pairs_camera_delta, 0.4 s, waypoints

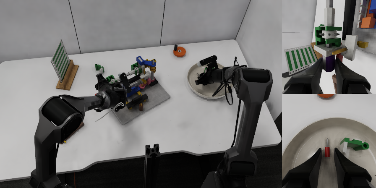R 284 -77 1291, -27 -2 96, 90 -36 25, 25. L -162 -23 1142, -39 -17 90, 36 88 32, 24. Camera 1039, 0 -57 -82

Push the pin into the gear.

R: position x=+0 y=+0 z=+0 rotation rx=+0.0 ry=+0.0 rz=+0.1 grip=-25 | L: position x=+2 y=-1 z=+0 rotation rx=+0.0 ry=+0.1 rz=+0.0 grip=-24
